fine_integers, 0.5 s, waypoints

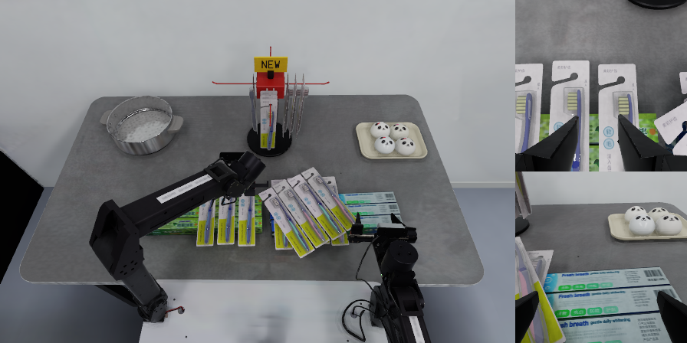R 239 -304 112, 97 -2 -26, -2 -100 -3, 92. L 327 88 129, 53 3 -85, 3 -100 -2, 30. Camera -153 3 918, 56 3 -83, 2 -100 -2
23896,-30390,11192,-24833,567,-19097,9200,32671,8813,12948,-29941,-324,-8534,3000

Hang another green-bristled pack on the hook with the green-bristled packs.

23897,-30387,11190,-24833,569,-19093,9200,30127,10834,11774,-30530,-614,-6318,2971
